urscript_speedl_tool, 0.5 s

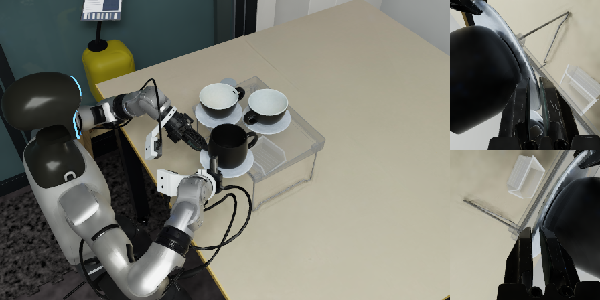R -14 822 685, 25 60 76, 0 -79 62, 7. L -47 825 773, 73 59 -33, -47 80 37, 8. Camera 1020, 0 73 68, 100 -1 0

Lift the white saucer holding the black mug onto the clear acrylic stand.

speedl(in_tool([-0.085, 0.024, 0.073, -0.03, 0.14, -0.10]), a=5) # right
rq_move(255) # right
speedl(in_tool([-0.084, -0.013, 0.053, -0.02, -0.15, -0.10]), a=5) # left
rq_move(255) # left
